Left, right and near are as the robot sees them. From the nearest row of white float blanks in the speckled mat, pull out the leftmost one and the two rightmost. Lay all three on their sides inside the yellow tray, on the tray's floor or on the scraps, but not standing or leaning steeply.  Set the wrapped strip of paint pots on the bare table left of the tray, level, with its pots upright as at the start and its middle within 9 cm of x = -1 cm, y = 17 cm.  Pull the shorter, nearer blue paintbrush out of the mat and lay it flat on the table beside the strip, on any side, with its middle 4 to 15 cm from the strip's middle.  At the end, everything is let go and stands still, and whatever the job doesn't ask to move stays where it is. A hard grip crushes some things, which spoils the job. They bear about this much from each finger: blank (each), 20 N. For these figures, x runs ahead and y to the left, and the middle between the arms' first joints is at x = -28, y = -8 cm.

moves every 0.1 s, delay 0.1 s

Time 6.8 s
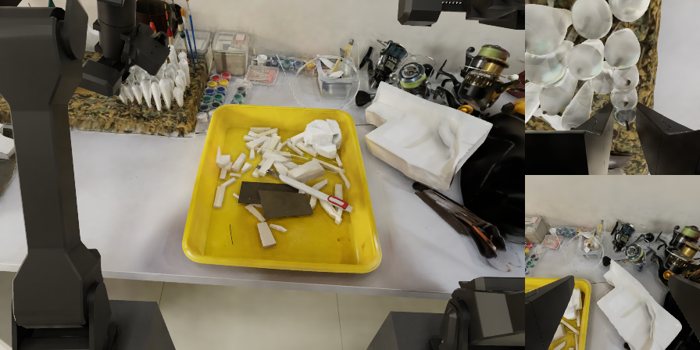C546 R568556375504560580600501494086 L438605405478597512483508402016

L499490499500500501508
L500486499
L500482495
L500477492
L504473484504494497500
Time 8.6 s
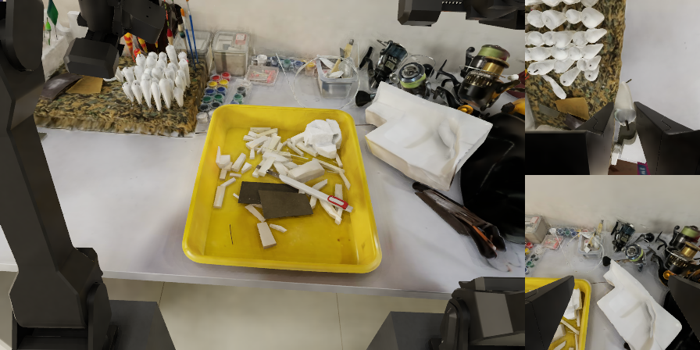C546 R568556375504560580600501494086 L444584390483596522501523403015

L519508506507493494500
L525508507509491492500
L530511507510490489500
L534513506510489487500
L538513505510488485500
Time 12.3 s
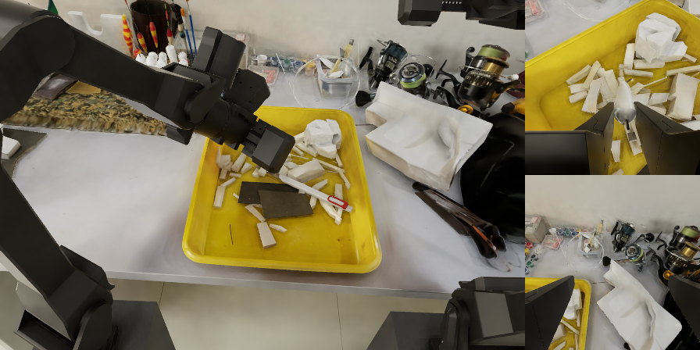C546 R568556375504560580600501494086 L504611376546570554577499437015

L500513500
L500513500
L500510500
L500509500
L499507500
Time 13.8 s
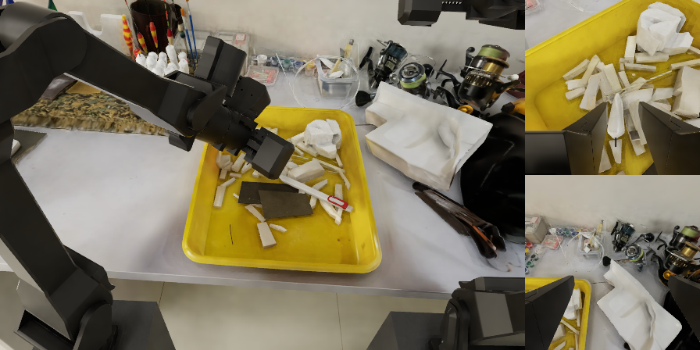C546 R568556375504560580600501494086 L503612376544572554576502435027

L481468503501504515500
L486481503500502509500
L495494501500501504500
hold
hold
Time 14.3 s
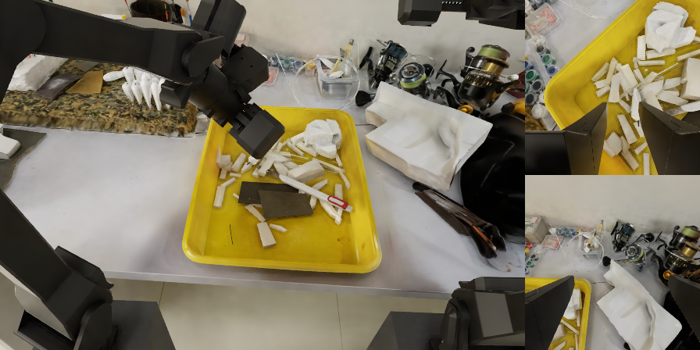C546 R568556375504560580600501494086 L498602377534578553571516431027

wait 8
L500500501
L496500505500501504500
L492498511500503510500
L488497516499505515500
L484496519499507519500
L480495522498509521500
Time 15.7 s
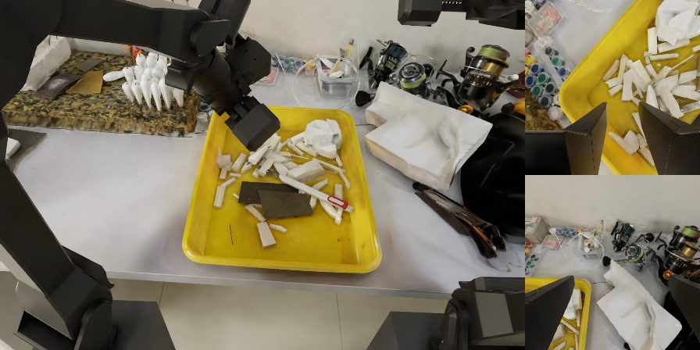C546 R568556375504560580600501494086 L495601382525583550564525427027

L475495522496511524500
L473494522494513525500
L470493520492514526500
L468493518490515526500
L468492515489516525500
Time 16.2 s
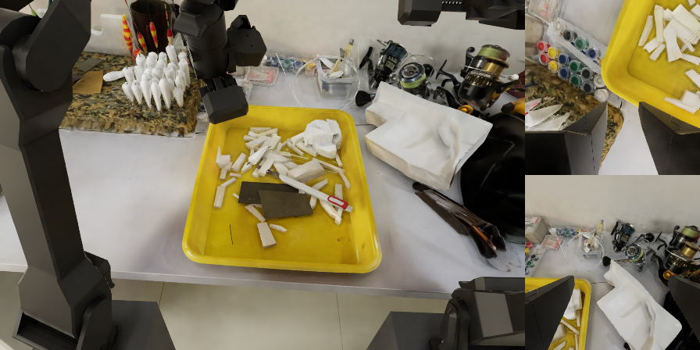C546 R568556375504560580600501494086 L483598393499592539532538413027

L468492512487517523500
L469492509486517521500
L471492507486515518500
L474494504487513516500
L479495503489511512500
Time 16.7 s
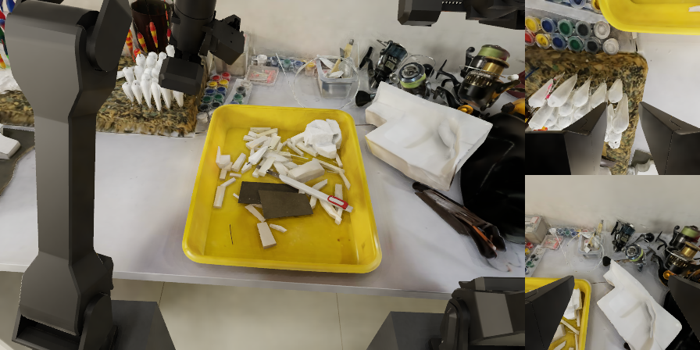C546 R568556375504560580600501494086 L469594399474594522494521402027

L485495501492508509500
L491497500495505505500
L496498500498502502500
hold
hold
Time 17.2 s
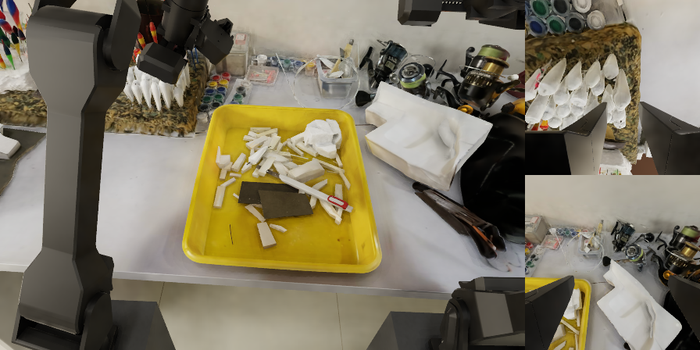C546 R568556375504560580600501494086 L464593399466593516482510402027

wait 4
L499505501
L497510502
L495512502
L494512502
L496510501
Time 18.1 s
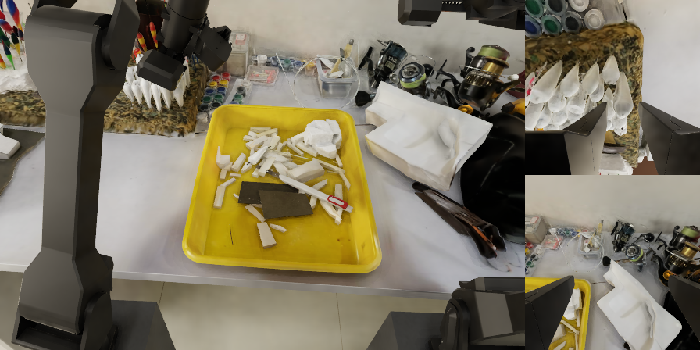C546 R568556375504560580600501494086 L462597400465593516482510402027

L497507501
L499505501
L498504500
L499502500500500500495
L499500500500500500495
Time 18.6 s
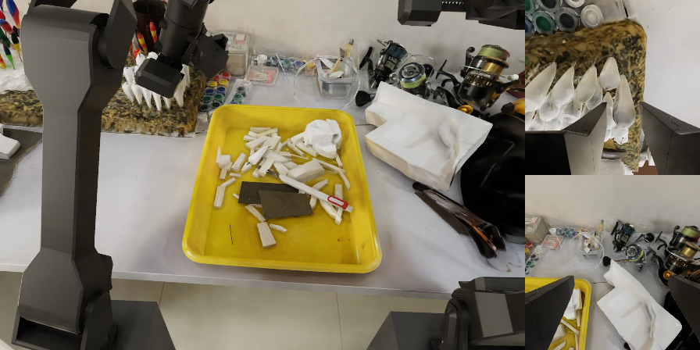C546 R568556375504560580600501494086 L461600400465592516482510402026

L500498500501500499495
L500500500500500500495
L500500500500500500495
L500499500500500500495
L500497500500500500495
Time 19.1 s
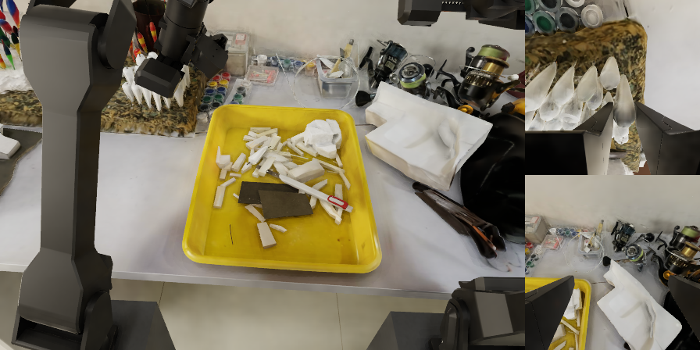C546 R568556375504560580600501494086 L461600400466593516482510402017

L500496500500500500495
L499491499500500500508
L500487499
L500480496
L500476494
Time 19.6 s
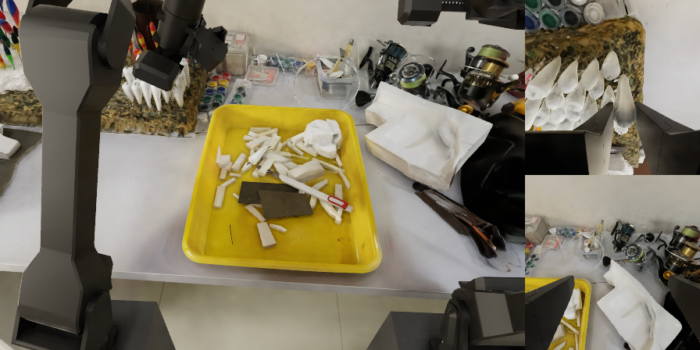C546 R568556375504560580600501494086 L461596400466593516482510402016

L501472489505495495500
L503471483509489491500
L507470480510488489500
L510471478509489488500
L508483486506494493500
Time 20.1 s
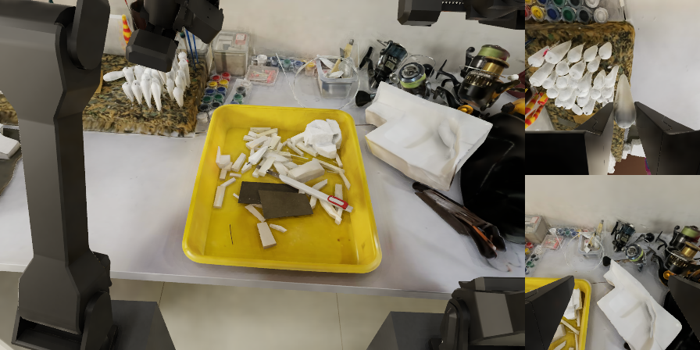C546 R568556375504560580600501494086 L462581393473594522496522402016

L503494495502498498500
hold
hold
hold
hold
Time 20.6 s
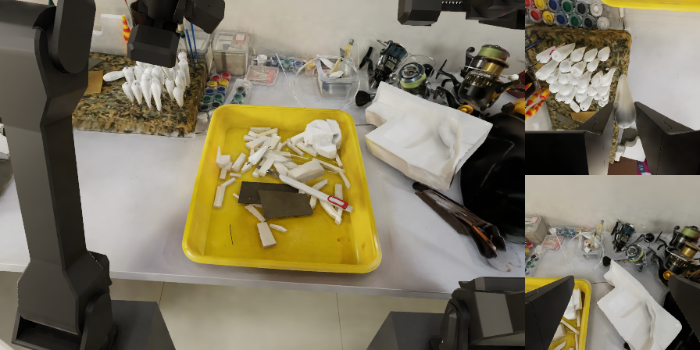C546 R568556375504560580600501494086 L464578391477594524501525403016

L501501501501499499500
L504504503502497497500
L510508505504495495500
L515511506506493492500
L519516507507491489500
L523518508508490486500
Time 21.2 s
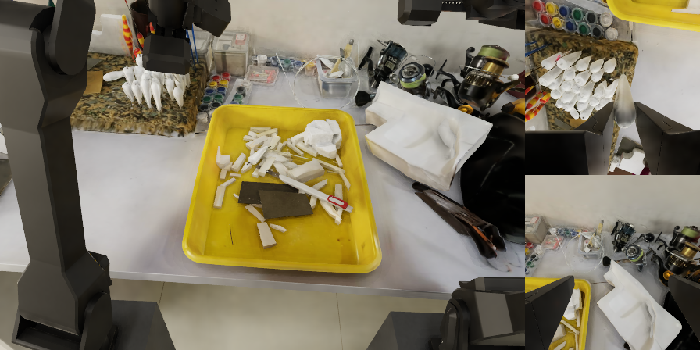C546 R568556375504560580600501494086 L468582393482594529510531405016

L527519508509489483500
L529519507509488482500
L532520505509487480500
L532520502508487479500
L531519500507487478500
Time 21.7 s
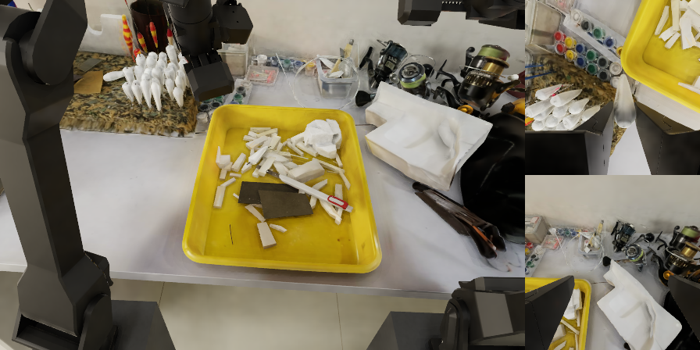C546 R568556375504560580600501494086 L481592396502591541540537416016

L531517498505488477500
L530516495504489477500
L528514492503491477500
L526512490502492478500
L523509489501493480500
